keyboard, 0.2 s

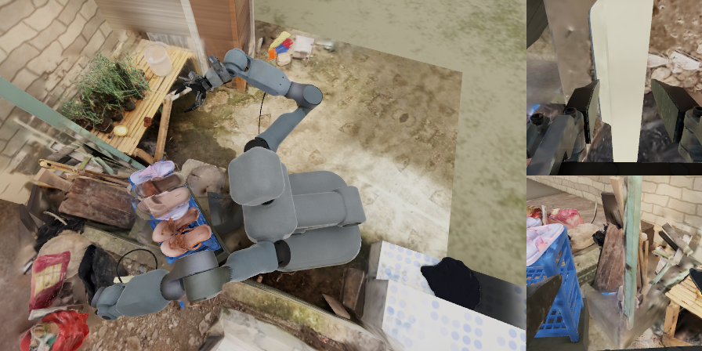R -357 861 655, -83 29 -49, -51 -2 86, 101. L -518 1135 -69, -20 97 9, -25 4 -97, 43. Camera 1307, 0 93 36, 100 0 0

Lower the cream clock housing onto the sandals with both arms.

L> f1 s1 x43
